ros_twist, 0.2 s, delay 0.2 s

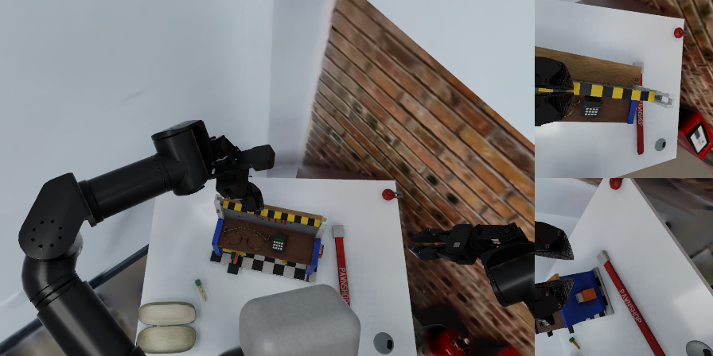R 352 -352 230, 21 55 -81, -84 52 14, 23. L 428 52 280, -19 -48 -86, -98 10 16, 0. Camera 75 47 1248, 41 -1 -91, 1 -100 2

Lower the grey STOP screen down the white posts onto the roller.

right_twist: {linear: {x: 0.000, y: 0.000, z: 0.000}, angular: {x: 0.00, y: 0.00, z: 0.00}}
right_gripper: {position: 0.024}
left_twist: {linear: {x: 0.001, y: -0.001, z: 0.006}, angular: {x: -0.01, y: -0.01, z: 0.00}}
left_gripper: {position: 0.000}
